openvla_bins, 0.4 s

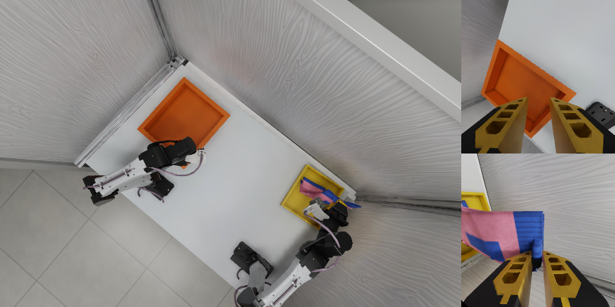R 399 183 930, 49 -72 48, 27 -40 -87, 12. L -171 -13 1051, 28 -14 95, -11 98 18, 29. Camera 1254, 0 -10 -100

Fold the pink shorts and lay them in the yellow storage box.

106 155 158 118 125 126 0 128 128 128 128 128 128 81
